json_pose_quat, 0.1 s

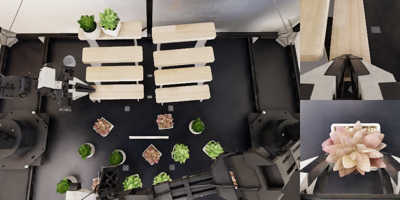R -158 150 26, -2 34 -94, 100 4 -1, 50. L 171 205 65, 2 -92 -38, -100 -3 0, 0. Camera -4 -4 713, 21 0 -98, 0 -100 0
{"right": {"position": [-0.158, 0.150, 0.026], "rotation": [0.127, -0.684, -0.709, -0.118], "gripper": 0.050}, "left": {"position": [0.171, 0.205, 0.065], "rotation": [0.387, 0.595, -0.581, 0.398], "gripper": 0.000}}

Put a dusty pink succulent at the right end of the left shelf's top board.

{"right": {"position": [-0.158, 0.151, 0.029], "rotation": [0.126, -0.684, -0.710, -0.116], "gripper": 0.030}, "left": {"position": [0.166, 0.208, 0.058], "rotation": [0.384, 0.603, -0.583, 0.386]}}
